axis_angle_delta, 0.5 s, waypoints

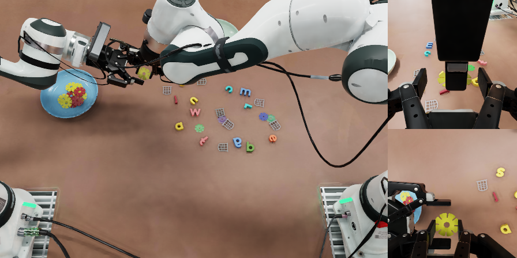R 387 131 192, 8 33 -94, -21 -92 -34, 40. L 391 131 182, -20 -92 -34, -98 22 0, 70. Camera -214 -5 1083, 42 -1 -91, -2 -100 0

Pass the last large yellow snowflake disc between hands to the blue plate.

right position: 0.0 -0.1 0.0; rotation: -0.23 0.06 0.97 0.7; gripper: 0.0
left position: -0.1 0.2 0.0; rotation: 0.92 -0.38 -0.14 0.6; gripper: 1.2
